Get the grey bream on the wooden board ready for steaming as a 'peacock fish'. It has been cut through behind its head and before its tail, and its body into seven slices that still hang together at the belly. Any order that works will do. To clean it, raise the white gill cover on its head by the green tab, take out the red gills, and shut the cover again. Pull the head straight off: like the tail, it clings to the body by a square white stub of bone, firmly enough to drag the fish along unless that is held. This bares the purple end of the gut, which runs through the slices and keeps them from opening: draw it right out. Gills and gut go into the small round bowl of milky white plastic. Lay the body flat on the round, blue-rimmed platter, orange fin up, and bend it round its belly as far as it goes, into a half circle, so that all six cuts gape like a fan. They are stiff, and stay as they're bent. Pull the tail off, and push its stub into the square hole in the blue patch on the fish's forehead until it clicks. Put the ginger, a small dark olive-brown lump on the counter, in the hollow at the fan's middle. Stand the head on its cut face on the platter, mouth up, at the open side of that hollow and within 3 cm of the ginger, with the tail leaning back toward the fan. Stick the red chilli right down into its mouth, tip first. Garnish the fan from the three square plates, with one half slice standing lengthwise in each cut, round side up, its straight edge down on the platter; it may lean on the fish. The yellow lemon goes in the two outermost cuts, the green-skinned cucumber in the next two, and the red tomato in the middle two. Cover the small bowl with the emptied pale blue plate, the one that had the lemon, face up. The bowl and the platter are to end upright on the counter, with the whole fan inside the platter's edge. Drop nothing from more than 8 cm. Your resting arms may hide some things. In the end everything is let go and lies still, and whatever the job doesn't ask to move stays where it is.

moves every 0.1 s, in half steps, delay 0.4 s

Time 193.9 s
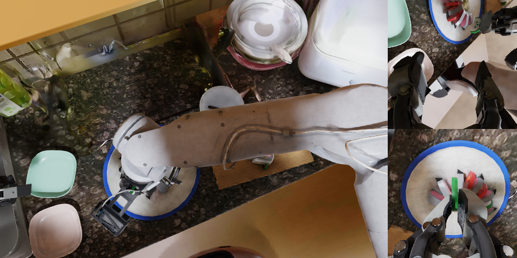C571 R464677273474595486419486558008e557597283 L413652270567569526573432493062e394578185

R500514497e491488495
R500516497e490486497
R501512506
R499512504
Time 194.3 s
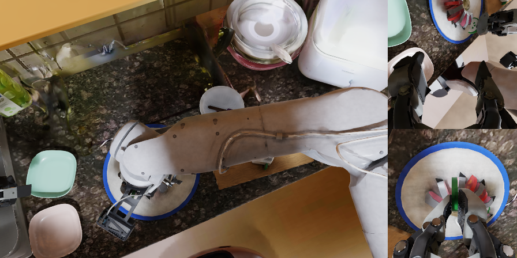C571 R464680272476596487414485550008e555598283 L413652270567569526573432493062e394578185

R499514502
R500510500
R500504500e494492498
Re494490498
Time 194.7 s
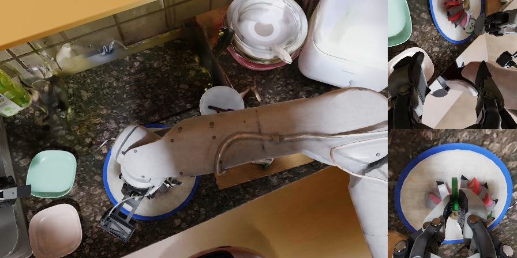C571 R464682272476596486414486549007e554597282 L412652270567569526573432493062e394578185

hold
hold
hold
hold
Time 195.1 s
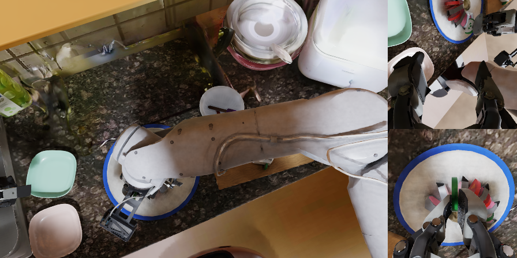C571 R464684272476596486414486549007e554597282 L412652270567569526573432493062e394578185

R499506502
R499510502
R500514500498498499493
R500516497
R501516498e493494496
R501514498e493490496
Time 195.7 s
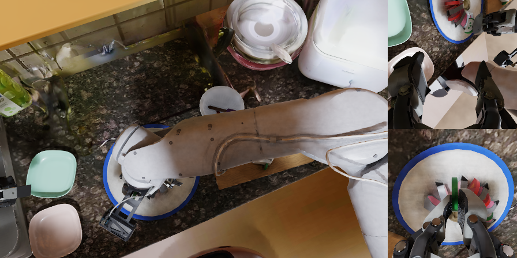C571 R464684272476596486414485550007e553597282 L412652270567569526573432493062e394578185

R503512505
R501512506
R502514504
R503516503
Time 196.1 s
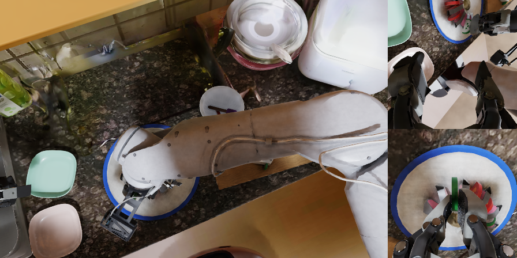C571 R464686271476596485414486549007e553598282 L412652270567569526573432493062e394578185

R503516503e494494498
R503514505e494490498
R504512508
R502512507
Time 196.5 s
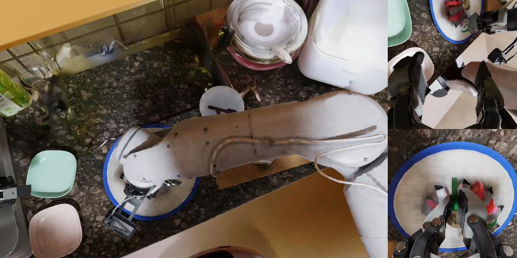C571 R464689273476596486414486549007e552598282 L412652270567569526573432493062e394578185

R502512504
R502508501
R502504501e497492497
Re497492497
